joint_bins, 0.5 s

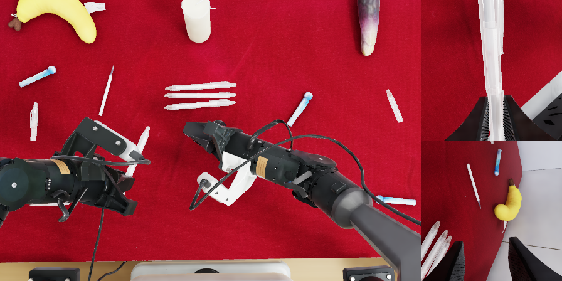R joints 31 109 -43 -49 -37 -59, 304 20 142, 35 81 -47, 31 37 88, 33. L joints -17 84 -55 -28 63 22, 226 136 195, -5 -45 -89, -46 -78 42, 10. Camera 257 -10 853, 5 0 -100, -2 -100 -1

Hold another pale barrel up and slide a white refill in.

114 130 120 141 153 175 97 101 178 82 164 130 137 0
